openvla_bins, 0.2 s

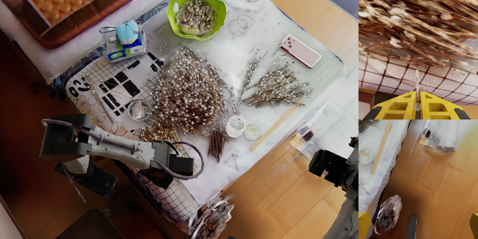R 397 127 788, 19 -3 98, 89 42 -16, 94. L -69 192 1056, -6 37 93, 83 54 -16, 2. Camera 1088, 0 -37 -93

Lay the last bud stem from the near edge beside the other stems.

128 128 128 128 128 128 255 128 128 128 129 128 128 0
